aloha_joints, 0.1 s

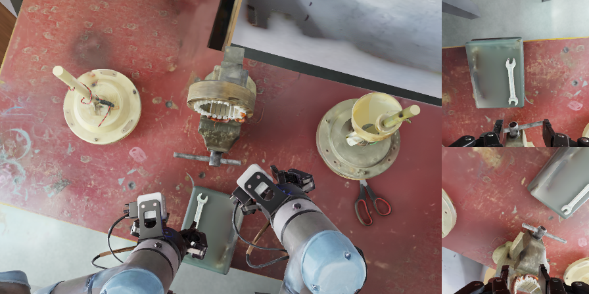R joints 82 -111 126 -129 -73 -30, 451 -154 278, 44 24 -87, -45 89 2, 39. L joints 22 -106 123 -118 -75 -53, 342 2 236, 32 -8 -94, 22 98 0, 51. Camera 374 -78 1058, 16 2 -99, 11 -99 0
[0.383, -1.845, 2.139, -2.060, -1.305, -0.927, 0.58, 1.428, -1.933, 2.193, -2.256, -1.267, -0.524, 0.44]

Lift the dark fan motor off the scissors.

[0.429, -1.668, 1.939, -2.152, -1.315, -0.701, 0.70, 1.129, -1.986, 2.265, -2.135, -1.226, -0.808, 0.44]
